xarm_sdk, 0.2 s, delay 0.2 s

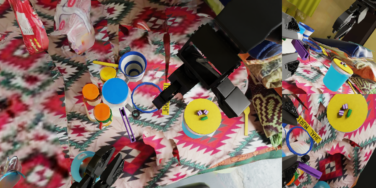R 372 -121 218, 5 23 -97, -49 85 18, 62. L 262 56 151, 69 -72 -9, -44 -32 -84, 29. Camera 158 6 865, 34 -8 -94, -23 -97 0
right.set_servo_cartesian([372.2, -121.2, 217.9, 169.6, 9.1, -151.5])
right.set_gripper_position(638)
left.set_servo_cartesian([261.6, 55.8, 151.1, -96.0, -32.3, -133.3])
left.set_gripper_position(300)

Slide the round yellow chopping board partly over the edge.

right.set_servo_cartesian([368.1, -143.3, 218.3, 170.6, 6.6, -162.5])
right.set_gripper_position(641)
left.set_servo_cartesian([258.6, 32.6, 152.4, -93.8, -27.6, -137.2])
left.set_gripper_position(307)
